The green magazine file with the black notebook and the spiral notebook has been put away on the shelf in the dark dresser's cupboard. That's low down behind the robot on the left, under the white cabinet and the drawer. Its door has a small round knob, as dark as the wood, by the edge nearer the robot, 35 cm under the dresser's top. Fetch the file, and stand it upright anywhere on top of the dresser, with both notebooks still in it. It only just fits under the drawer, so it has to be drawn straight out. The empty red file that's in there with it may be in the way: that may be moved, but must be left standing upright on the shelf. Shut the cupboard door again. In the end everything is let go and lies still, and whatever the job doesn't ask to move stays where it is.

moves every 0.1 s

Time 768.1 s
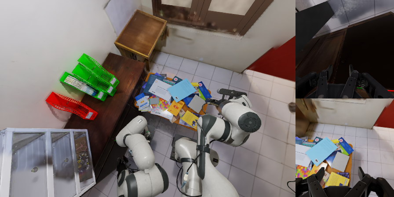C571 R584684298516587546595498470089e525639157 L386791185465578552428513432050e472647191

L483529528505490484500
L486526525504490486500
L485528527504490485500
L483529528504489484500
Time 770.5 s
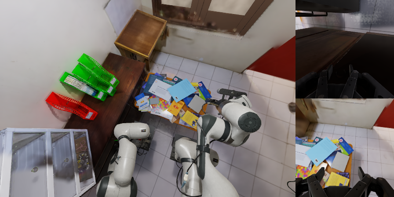C571 R584684298516587546595498470089e525639157 L366822215484581557463548421050e429667173

L497500497
L498500497
L498500497
L498500498
hold
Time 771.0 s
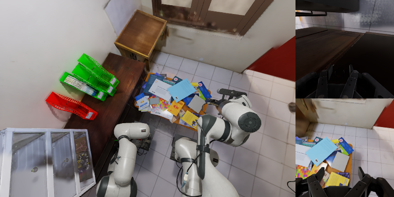C571 R584684298516587546595498470089e525639157 L365823214484581556463548420050e429667173

hold
hold
hold
L501499500500499500460
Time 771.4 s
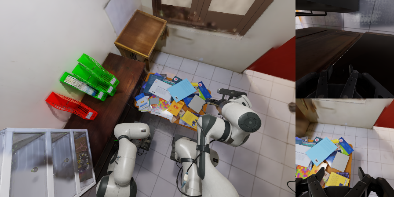C571 R584684298516587546595498470089e525639157 L365823214484581556463547420050e428667173

L501499500500499500460
L501499500500500500460
L501499501500500500463
L500500497499500500472
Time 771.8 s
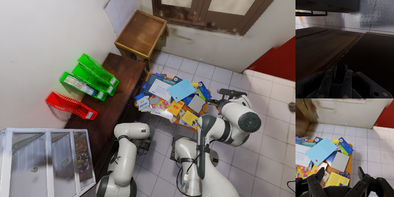C571 R584684298516587546595498470089e525639157 L365823215484581556463548420026e428667173

L499500497499500500474
L499500497499500500474
L499500497499500500474
L499500497
L499500497
L499500497
L499500497
L503500495
L507500493499502500490
L517500488499505500490
L527500482499509500490
L539500474499513500490
L548500468499516500490
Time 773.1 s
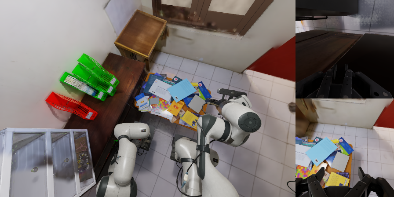C571 R584684298516587546595498470089e525639157 L370823213487581557459548422026e430666174

L545500469499515500490
L544500466499516500490
L543500464499516500490e524495501
L544500461499516500490e526497500
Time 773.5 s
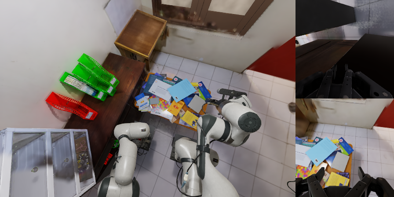C571 R584684298516587546595498470089e525639157 L380823206494581558451548428026e433663174

L544500458499517501490
L543500456500517501490
L542500455499517501490
L540500453499518501490
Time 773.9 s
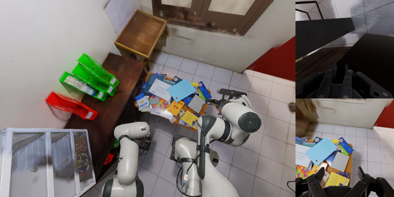C571 R584684298516587546595498470089e525639157 L391823197502581558440548436026e439663174

L538500451499518500490e522506499
L536500451499518500490e525509498
L533500449499517501490
L529500450501516501490
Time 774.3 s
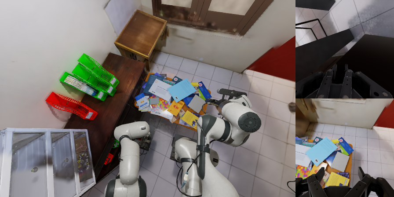C571 R584684298516587546595498470089e525639157 L403823183513582556430548447026e443663174

L527500451501516501490
L524500450501516501490e520518496
L522500449501516501490e520521495
L521500448501516501490
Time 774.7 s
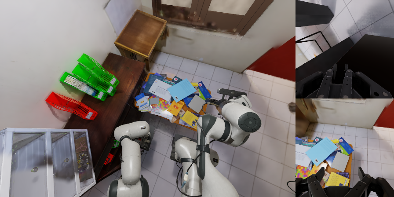C571 R584684298516587546595498470089e525639157 L411823170522582553423548458026e446666174

L518500447501516502490
L516500446501516501490
L515500446501516501490e511526494
L512500445501517501490e509529494
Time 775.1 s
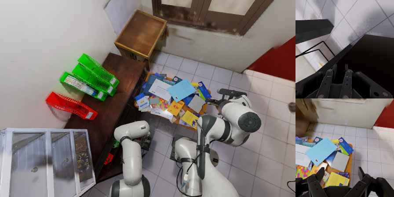C571 R584684298516587546595498470089e525639157 L417823156529582549418548469026e447670173

L510500444502517501490
L508500445502516501490
L505500445502516501490
L503500444502516501490e495533494
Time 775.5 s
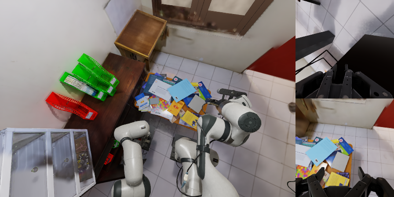C571 R584684298516587546595498470089e525639157 L420823142536582544414548482026e446676171

L502500443502517501490e494534494
L499500443502517501490
L497501443502516501490
L495501444502516501490
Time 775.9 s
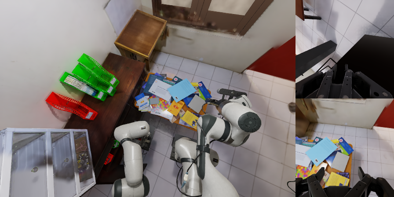C571 R584684298516587546595498470089e525639157 L422823127542582538412548495026e443682170

L492501445503516501490
L491501449503515501490
L490501454503513501490e479538499
L490501462503511501490e482535500
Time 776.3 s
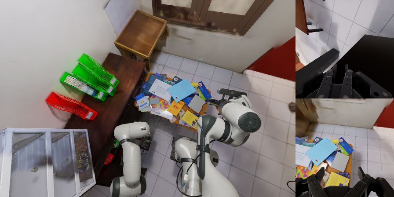C571 R584684298516587546595498470089e525639157 L421823113547582532412548507026e438689169

L491501475503508501490
L491501481503506500490
L491501484503505500490
L491501486503505500490
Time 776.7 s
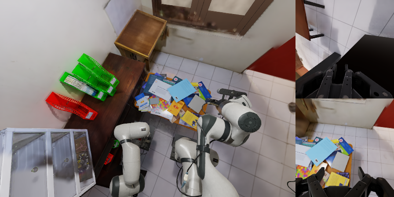C571 R584684298516587546595498470089e525639157 L421823107549582529413548512026e435693169

L491501488503504500490
L491501489503504500490
L491501491503503500490
L491501491502503500490
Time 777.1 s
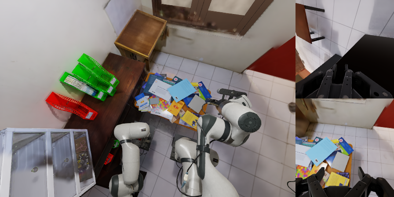C571 R584684298516587546595498470089e525639157 L420823103550582527414548516026e432696170

L492501492502503501490
L492501495502502501490
L493501497
L493501499
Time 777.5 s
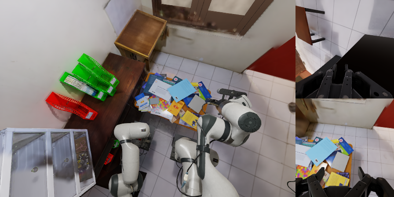C571 R584684298516587546595498470089e525639157 L419823101551582526414548518026e431698170

L493501500
L493501500
L493501501
L494501501
L494501501
L494501501
